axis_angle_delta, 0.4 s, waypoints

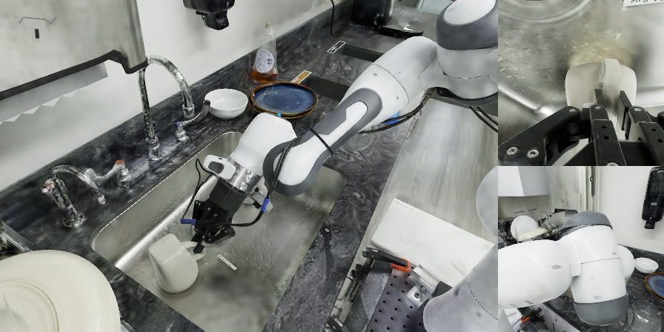R 526 161 -71, 11 67 -73, -97 23 7, 16. Camera 194 451 545, 43 -62 -65, -80 -60 5

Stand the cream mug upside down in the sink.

position: 1.7 0.5 -1.5; rotation: 0.44 -0.89 0.05 4.3; gripper: 0.0
